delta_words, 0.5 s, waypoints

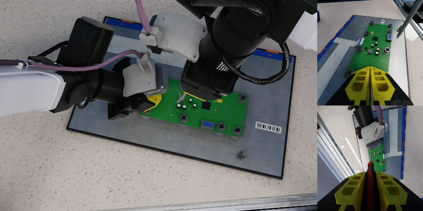R 70 498 243, -18 98 7, 34 0 94, 19. L 6 667 284, 79 61 6, 5 3 -100, 0. Camera 711, 2 93 37, 100 -2 0

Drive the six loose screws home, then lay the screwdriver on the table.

R right 4 down 6 near 4 tipaway 3 ccw 28 tipright 5 close 19 L down 27 near 6 tipnear 2 cw 1 tipleft 1
